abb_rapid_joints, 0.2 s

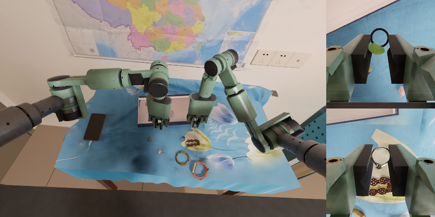R joints 143 -93 -103 -81 23 127 41, 512 -152 54, -1 -2 -100, -2 -100 2, 15. L joints 19 97 -21 -75 -65 95 -72, 494 22 55, 0 0 -100, -29 -96 0, 16. Torso joints 572. Base. Head 0 52. Camera 106 0 690, 61 1 -79, 4 -100 2
T_ROB_R: MoveAbsJ [143.4,-92.6,-103.4,-80.7,23.3,127.4,40.7], vmax, fine, tool0;
T_ROB_R: g_MoveTo 15.2;
T_ROB_L: MoveAbsJ [19.1,97.1,-20.6,-74.9,-65.0,95.4,-72.3], vmax, fine, tool0;
T_ROB_L: g_MoveTo 16.5;
Set_torso [571.9];
Set_base [0.0,0.0,0.0];
Set_head [0.0,52.0];

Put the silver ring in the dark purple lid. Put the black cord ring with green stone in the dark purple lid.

T_ROB_R: MoveAbsJ [150.1,-93.7,-103.6,-68.3,22.7,121.8,37.1], vmax, fine, tool0;
T_ROB_R: g_MoveTo 0.0;
T_ROB_L: MoveAbsJ [16.8,95.5,-21.1,-69.3,-66.1,92.9,-61.8], vmax, fine, tool0;
T_ROB_L: g_MoveTo 1.4;
Set_head [0.0,51.9];
